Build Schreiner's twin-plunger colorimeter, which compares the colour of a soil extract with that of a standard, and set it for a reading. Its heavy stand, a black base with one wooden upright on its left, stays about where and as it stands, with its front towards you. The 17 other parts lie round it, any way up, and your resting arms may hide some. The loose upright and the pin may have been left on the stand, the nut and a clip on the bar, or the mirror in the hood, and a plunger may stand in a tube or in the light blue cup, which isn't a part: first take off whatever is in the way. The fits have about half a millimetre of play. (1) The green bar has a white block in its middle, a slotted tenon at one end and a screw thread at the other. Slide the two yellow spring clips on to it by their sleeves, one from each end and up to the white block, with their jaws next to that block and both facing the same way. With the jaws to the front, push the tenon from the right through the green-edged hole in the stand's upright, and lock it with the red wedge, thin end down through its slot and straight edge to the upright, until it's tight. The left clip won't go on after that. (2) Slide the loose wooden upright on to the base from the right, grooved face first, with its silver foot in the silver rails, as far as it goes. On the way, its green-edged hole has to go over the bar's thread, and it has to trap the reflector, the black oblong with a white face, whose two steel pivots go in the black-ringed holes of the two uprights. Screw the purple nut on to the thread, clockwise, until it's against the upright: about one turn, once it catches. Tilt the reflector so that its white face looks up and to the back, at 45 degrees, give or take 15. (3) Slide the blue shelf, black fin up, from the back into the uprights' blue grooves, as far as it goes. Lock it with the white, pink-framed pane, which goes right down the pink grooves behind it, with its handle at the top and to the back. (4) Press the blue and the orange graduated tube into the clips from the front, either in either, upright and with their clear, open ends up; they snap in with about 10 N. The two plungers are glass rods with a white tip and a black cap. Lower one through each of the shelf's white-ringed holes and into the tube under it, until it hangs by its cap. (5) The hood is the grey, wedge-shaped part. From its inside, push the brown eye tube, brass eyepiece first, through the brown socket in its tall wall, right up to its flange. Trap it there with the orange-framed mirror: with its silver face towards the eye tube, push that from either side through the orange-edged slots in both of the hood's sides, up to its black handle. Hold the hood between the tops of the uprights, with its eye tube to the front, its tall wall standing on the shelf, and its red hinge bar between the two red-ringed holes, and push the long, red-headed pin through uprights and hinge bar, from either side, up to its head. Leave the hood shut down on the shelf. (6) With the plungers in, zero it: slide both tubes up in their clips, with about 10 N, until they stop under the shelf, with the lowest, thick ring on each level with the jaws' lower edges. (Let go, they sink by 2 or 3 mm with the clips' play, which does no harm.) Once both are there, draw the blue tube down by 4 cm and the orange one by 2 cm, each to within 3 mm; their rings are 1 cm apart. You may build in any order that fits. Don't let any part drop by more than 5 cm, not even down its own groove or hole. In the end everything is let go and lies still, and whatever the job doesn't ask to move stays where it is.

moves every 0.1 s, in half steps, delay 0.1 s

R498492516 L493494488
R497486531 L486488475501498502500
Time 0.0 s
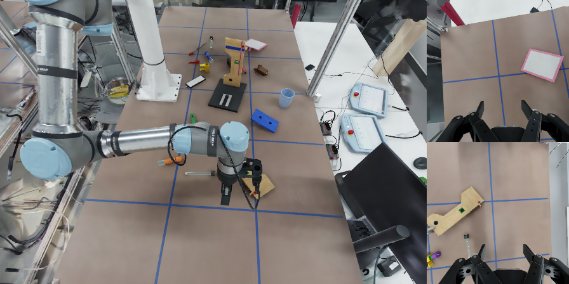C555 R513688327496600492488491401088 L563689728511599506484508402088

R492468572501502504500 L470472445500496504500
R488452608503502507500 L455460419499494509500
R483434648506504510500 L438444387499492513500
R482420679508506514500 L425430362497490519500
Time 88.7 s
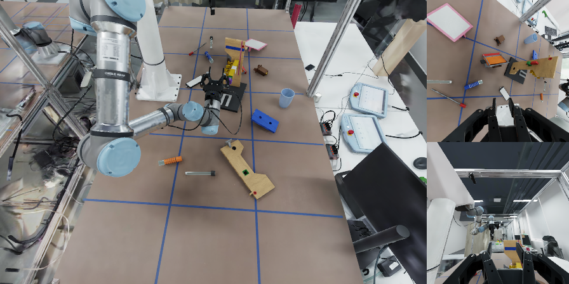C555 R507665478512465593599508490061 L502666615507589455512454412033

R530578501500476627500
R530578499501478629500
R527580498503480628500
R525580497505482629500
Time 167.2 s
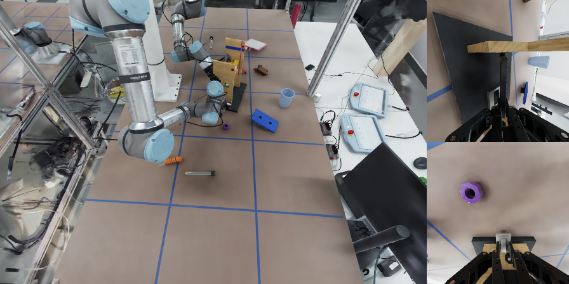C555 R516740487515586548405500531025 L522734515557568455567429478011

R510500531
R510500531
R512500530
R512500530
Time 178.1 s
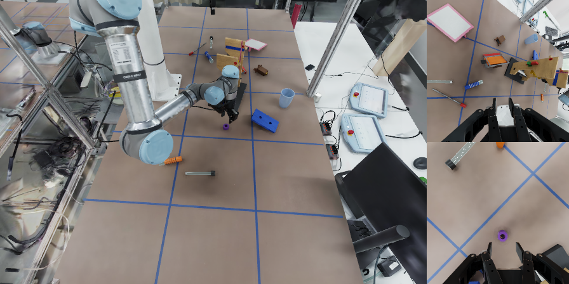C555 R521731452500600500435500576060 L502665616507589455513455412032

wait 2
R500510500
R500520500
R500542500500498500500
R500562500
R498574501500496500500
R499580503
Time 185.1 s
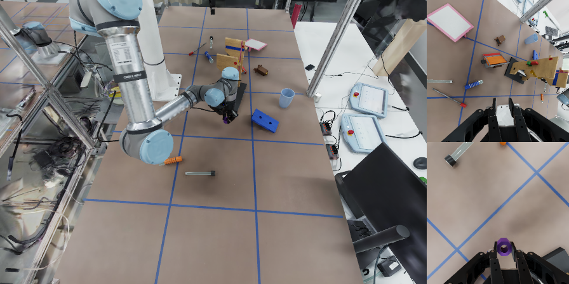C555 R521733452500600500432500573035 L502665616507589455513455412033

R484510470493440509490
R475514458492418514490
R470518450491400516490
R462518446494388522490
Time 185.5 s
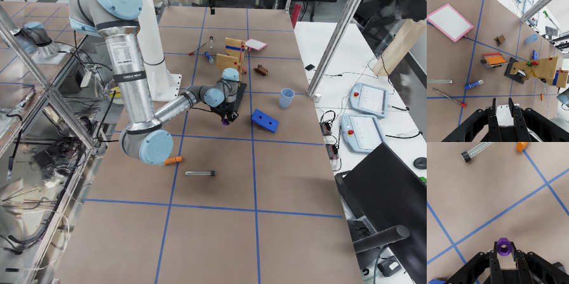C555 R519735449497600497417499556035 L502665616507589455513455412033

R459518445495382526490
R453518445498378529490
R450516449500378532490
R444514451505378535490
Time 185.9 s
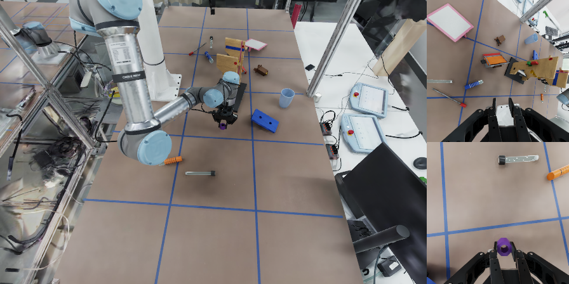C555 R515737443490599491401491511035 L502665616507589455513455412033

R441512452508378538490
R438510456513380540490
R435510459519380542490
R430508463524382544490
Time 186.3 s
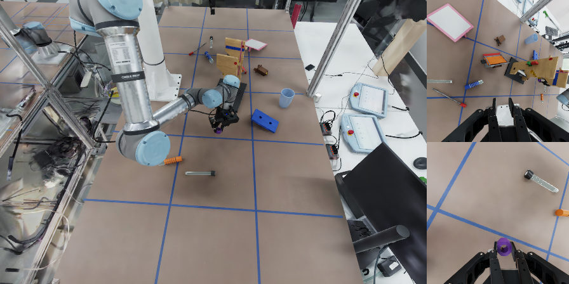C555 R508739437481597486411477462035 L502665616507589455513455412033

R427506466527384547490
R423502472534388549490
R420500477539390549490
R416498483546394551490
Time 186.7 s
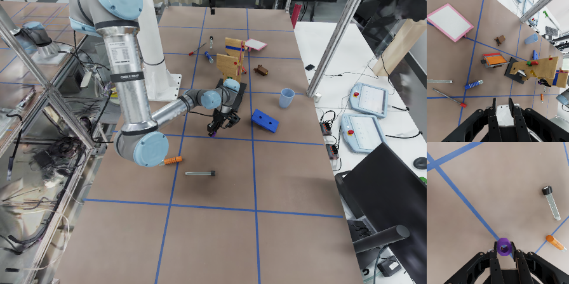C555 R499740433469594484445469422035 L502665616507589455513455412033

R412494489550398551490
R408490500556402551490
R404488507563408551490
R398482520571416550490
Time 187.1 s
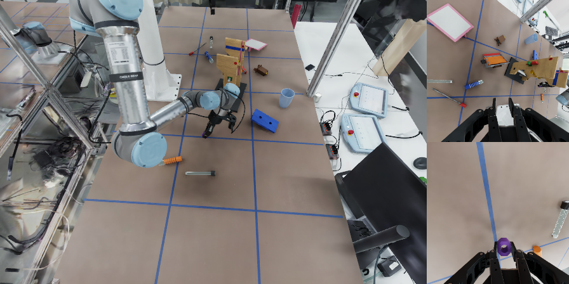C555 R489740431456589486490479403035 L502665616507589455513455412033

R395476533577424549490
R392466553584440549490
R388456572587454547490
R393440595585480546490
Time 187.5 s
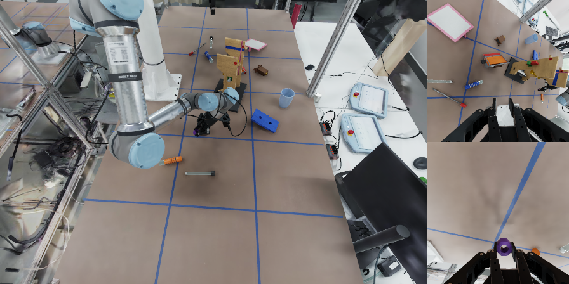C555 R476737435441581495523511403035 L502665616507589455513455412033

R401428614580500544490
R418412631571520545490
R433400642564534544490
R454386645561542545490
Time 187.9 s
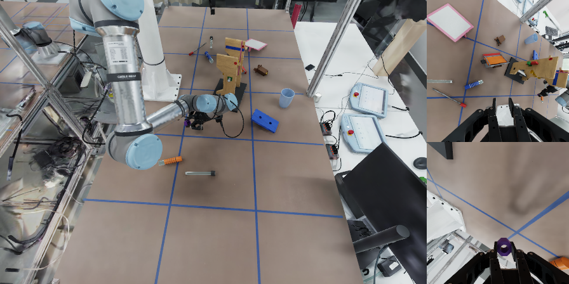C555 R464730447426565518521547414035 L502665616507589455513455412033

R470376647556548545490
R489366642554548545490
R504360636552550546490
R520352628552550546490
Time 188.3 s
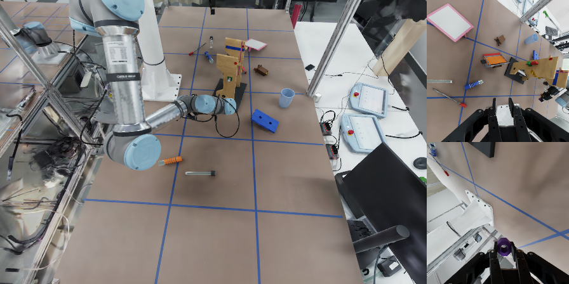C555 R459716465422543546495568427035 L502665616507589455513455412033

R531346617552550546490
R547344604554550545490
R559342595557550542490
R573348583565550528490
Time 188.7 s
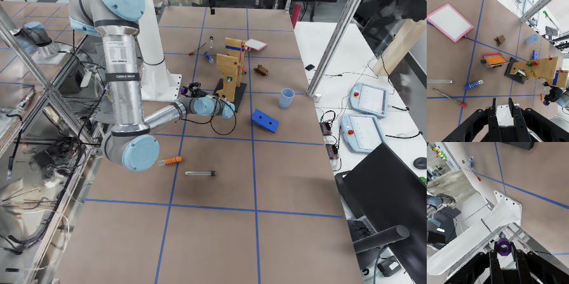C555 R462698480428516568467578447035 L502665616507589455513455412033

R584354572572552515490
R567392551556542506490
R549428532539530502490
R530458516523518499490
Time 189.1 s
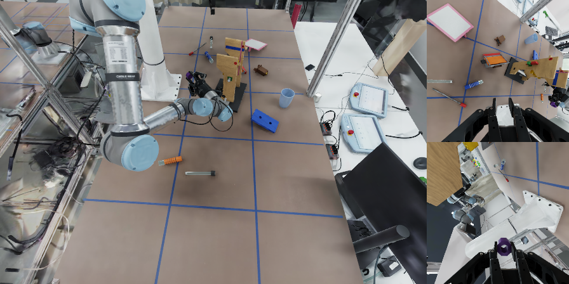C555 R471681489443490581452585477035 L502665616507589455513455412033

R516478507511510500490
R508488503506504500490
R503494501
R501496502
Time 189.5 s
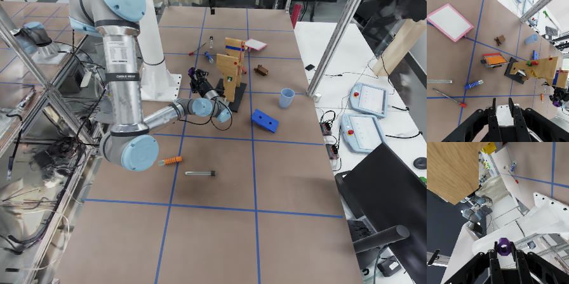C555 R474678490448484584451586486035 L502665616507589455513455412033

hold
hold
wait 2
R522482506518516485490
R546464514536532471490
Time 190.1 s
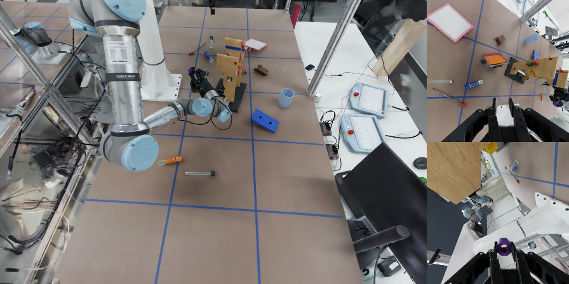C555 R474677491448483584451586487035 L502665616507589455513455412033

R569456518550548452490
R582454517558560439490
R585464514555566427490
R584472512552570418490
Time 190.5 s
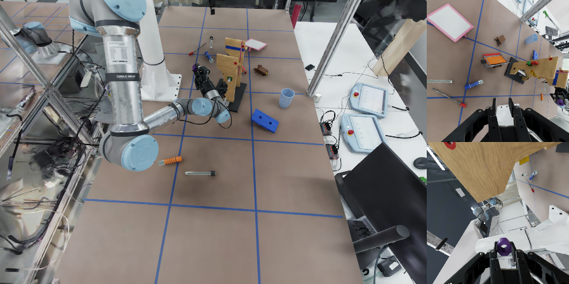C555 R480672493459475588466594510035 L502665616507589455513455412033

R580484507546570409490
R577492504539572403490
R574500501532572400490
R571506500526572395490
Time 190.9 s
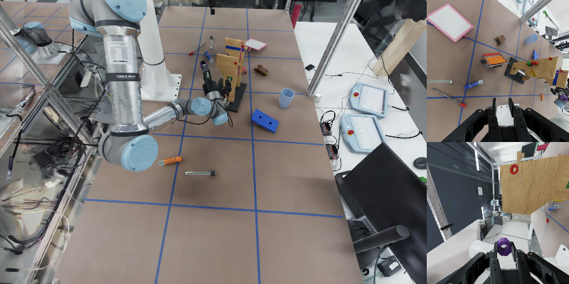C555 R490670494474469591508594534035 L502665616507589455513455412033

R566512498521570393490
R563516497515568391490
R559522496508566389490
R556526495503566387490
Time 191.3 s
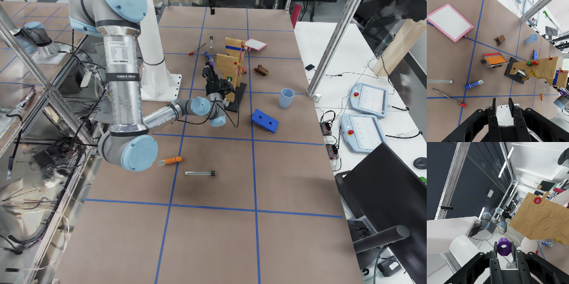C555 R498671494488467594557575534035 L502665616507589455513455412033

R554532494498564385490
R550534491495564384490
R548534490491560383490
R545536489486558383490
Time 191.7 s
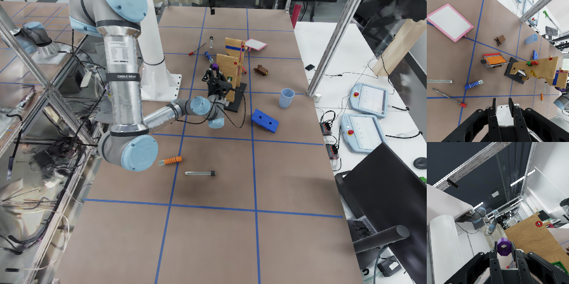C555 R504674494498470595591539514035 L502665616507589455513455412033

R542538488484556382490
R541538488479554381490
R538540487477552380490
R536540488475550381490
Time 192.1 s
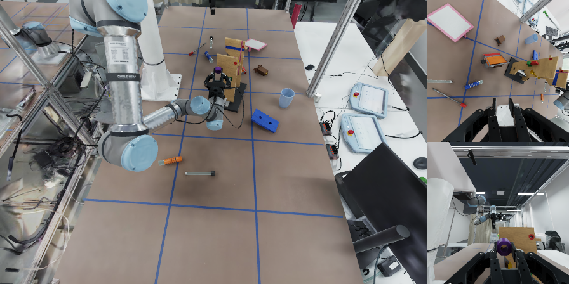C555 R509678493507474596599490490035 L502665616507589455513455412033

R534542487470546381490
R531542486468544379490
R530544484465542378490
R528544485463540379490
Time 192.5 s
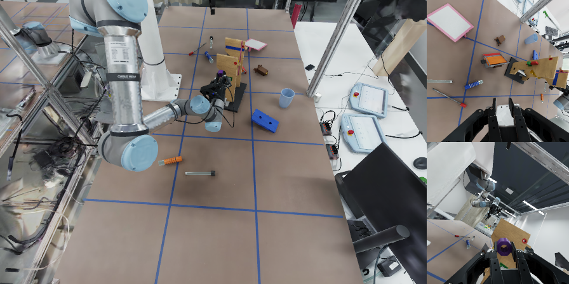C555 R513683491515479597578443475035 L502665616507589455513455412033

R526544483461536378490
R523544482459534379490
R521546483457530379490
R521546481455528378490
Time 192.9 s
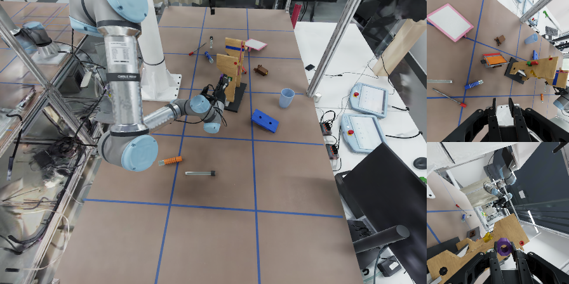C555 R517688490521485597535409478035 L502665616507589455513455412033

R519546482453524379490
R516548481450522378490
R514546482450518384490
R512546480452516388490
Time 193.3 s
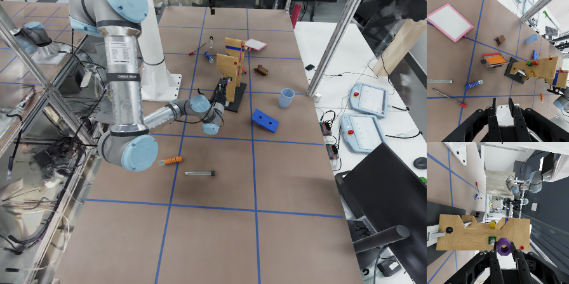C555 R519693488526491596484401495035 L502665616507589455513455412033

R511540483457512401490
R509534484461510412490
R510526498470506434490
R511520513477504453490
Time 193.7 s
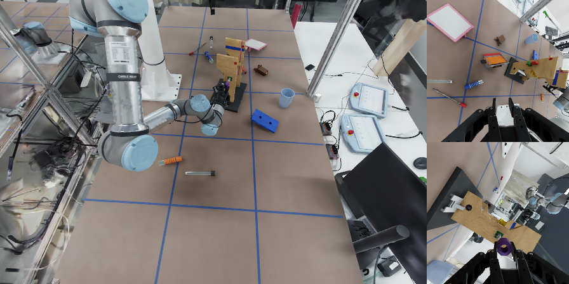C555 R520697486529497596445418514035 L502665616507589455513455412033

R515514526486504471490
R515510539492502484490
R512508532495502493490
R511506522
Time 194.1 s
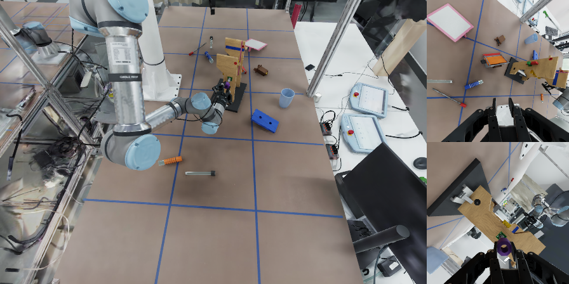C555 R521699489530499596433428520035 L502665616507589455513455412033

R507504512
R504504505
R503504501
R502504499
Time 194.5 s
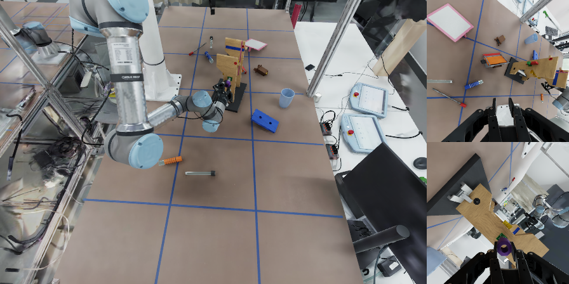C555 R522699491530500595433429521035 L502665616507589455513455412033

R501504497
R501504497
hold
hold
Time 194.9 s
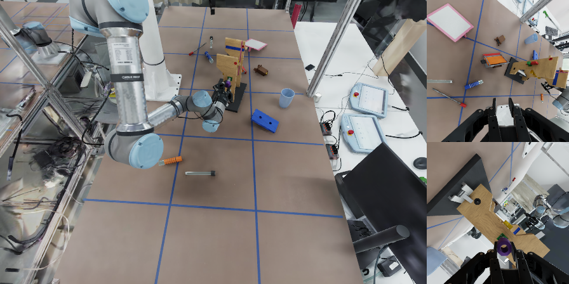C555 R522699491530500595433429521035 L502665616507589455513455412033

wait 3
R501498502
R501498504
R502498506
R501496508
R502496510499500498490
R502498510
R501498508
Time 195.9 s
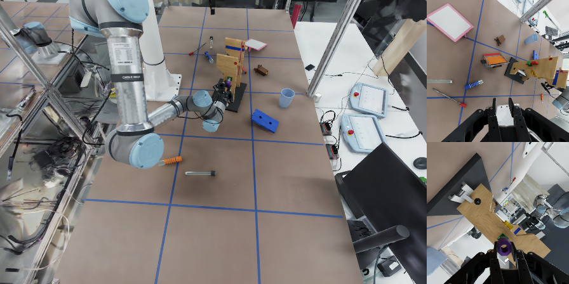C555 R523699491530500595433429521035 L502665616507589455513455412033

R501496508
R503496507
R504498509
R504498509
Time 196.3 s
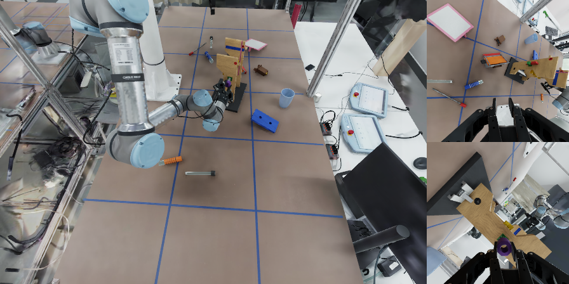C555 R523699492530501595433429522035 L502665616507589455513455412033

R504498509
R503500507
R503500507
R503500507
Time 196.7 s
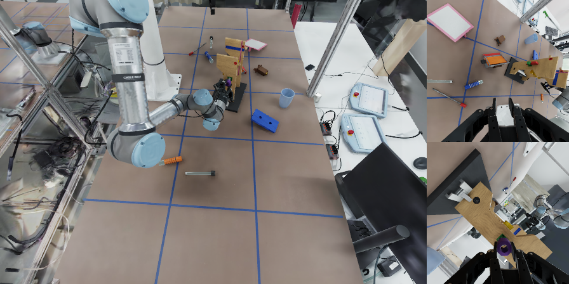C555 R523699493530500595432430522035 L502665616507589455513455412033

R503500507
R503502507
R502502506
R502502506
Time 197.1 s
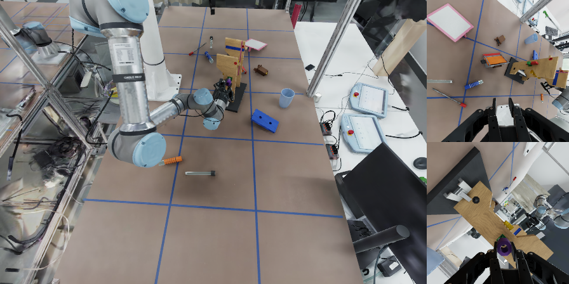C555 R523699494530500595432430522035 L502665616507589455513455412033

R503502507
R502500506
R503500507
R503500507
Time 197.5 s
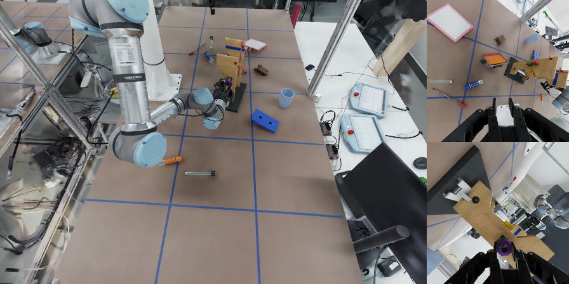C555 R524699495530500595432430522035 L502665616507589455513455412033

R502502506
R502502506
R501502508
R501502508
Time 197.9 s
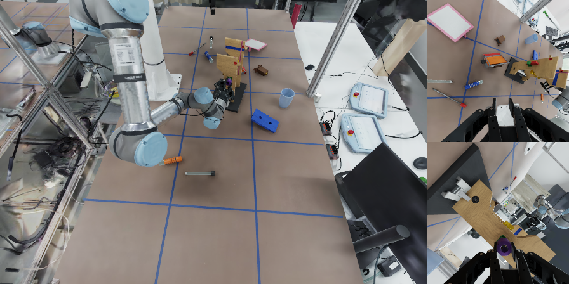C555 R524699496530500595432430522035 L502665616507589455513455412033

R502502506
R501502504
hold
hold
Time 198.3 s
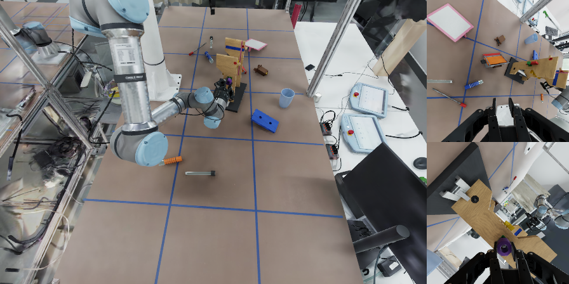C555 R524699496530500595432430522035 L502665616507589455513455412033

hold
R500500500512500536490
R501500502522500573490
R500500504533500605490
R500500504541500628490
R500502504544500640490
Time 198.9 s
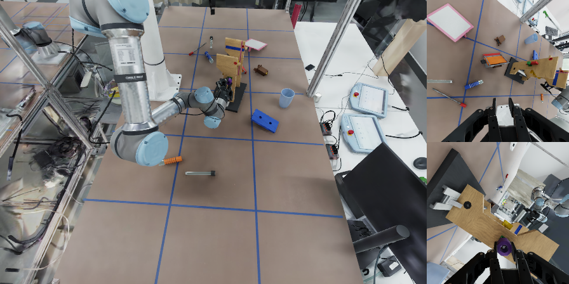C555 R524699497530500595451414516035 L502665616507589455513455412033

R500500504546500645490
R500500506547500647490
R500500506548500649490
R502500506548502649490
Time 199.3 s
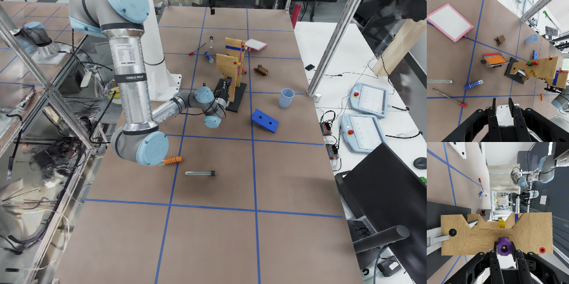C555 R524699497530500595509400498035 L502665616507589455513455412033

R502500506548502651490
R502500506548502651490
R502500506548500651490
R502498506548500649490
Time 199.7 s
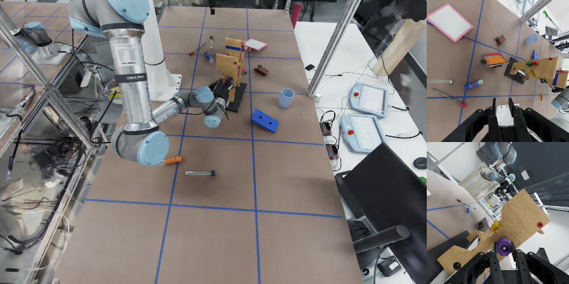C555 R524699498531501595565427480035 L502665616507589455513455412033

R500498506548500649490
R500498504548500649490
R500498504548500649490
R499498503548500651490
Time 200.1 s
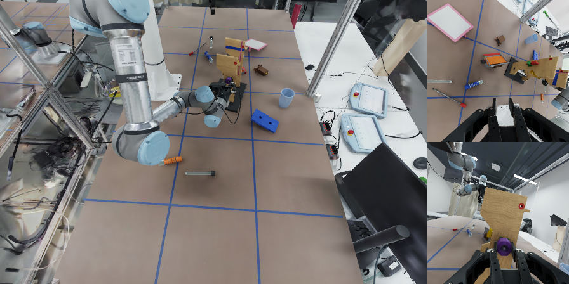C555 R525699498530501595594484470035 L502665616507589455513455412033

R499498503548500651490
R499498503548500651490
R501498502548500651490
R501498502548500649490
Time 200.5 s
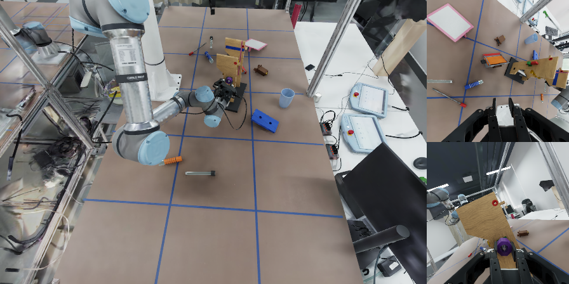C555 R524699499530501595584548473035 L502665616507589455513455412033

R500498500548500649490
R501498502548500649490
R501498502548502649490
R501498502548502649490
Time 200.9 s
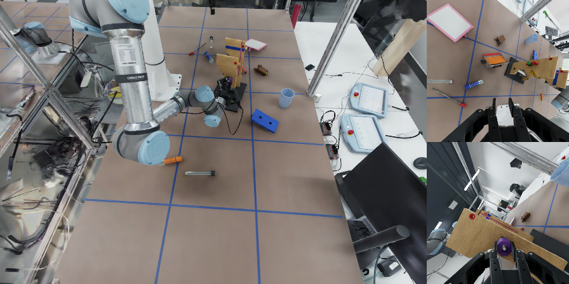C555 R524699499530501595538592488035 L502665616507589455513455412033

R501498504548502651490
R501498504548500651490
R502498506548500651490
R501500504548500651490
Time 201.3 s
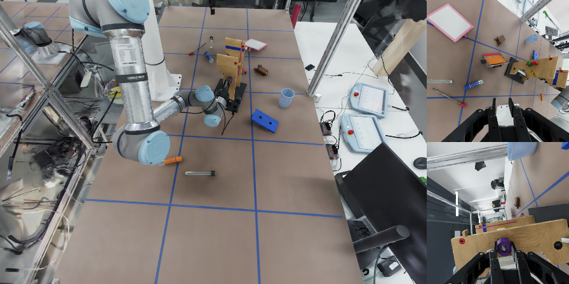C555 R525699499530500595477597507035 L502665616507589455513455412033

R501500504548500649490
R501500502548500649490
R501500502548500649490
R500500500548500649490
